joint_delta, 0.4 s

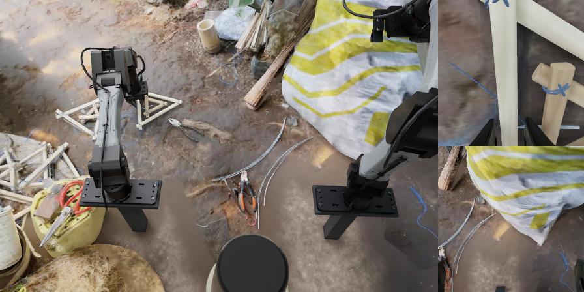R joints -12 77 99 -84 -5 -11, 275 -355 563, 47 -1 -88, 0 -100 1, 98. L joints 10 178 137 -50 0 -2, 495 394 22, -2 -1 -100, 20 -98 1, 23. Camera -398 11 1135, 53 4 -84, 5 -100 -2

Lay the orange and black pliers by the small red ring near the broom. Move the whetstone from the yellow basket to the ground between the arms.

R543452422533519537500 L500444477462500500499
